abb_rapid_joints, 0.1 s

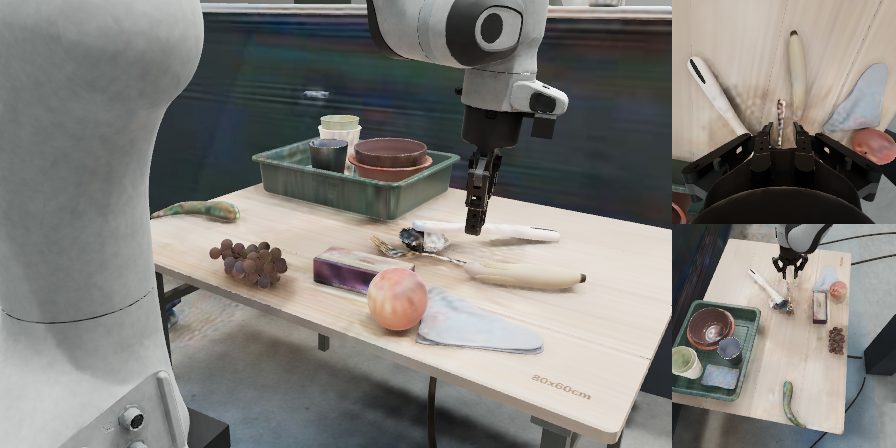R joints -8 21 -9 -126 11 144 10, 522 -151 79, -2 7 -100, -99 -16 1, 31. Camera -266 -377 363, 81 47 -35, 50 -87 0
MoveAbsJ [-7.7,20.9,-9.0,-126.4,11.5,144.4,10.0], vmax, fine, tool0;
g_MoveTo 31.5;

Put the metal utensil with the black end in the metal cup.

MoveAbsJ [-4.7,21.2,-10.5,-128.0,8.5,148.1,15.8], vmax, fine, tool0;
g_MoveTo 31.8;
